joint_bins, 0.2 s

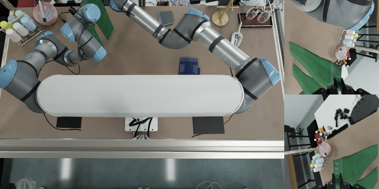R joints 53 14 26 -49 130 100, 711 282 565, 20 61 -77, -30 -71 -64, 12. L joints -59 -149 -132 -17 -86 -195, 509 361 567, 44 50 -75, 29 71 65, 11. Camera -143 -22 1530, 20 1 -98, 0 -100 -1

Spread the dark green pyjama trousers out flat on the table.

128 125 134 125 128 127 0 130 127 128 129 128 126 0
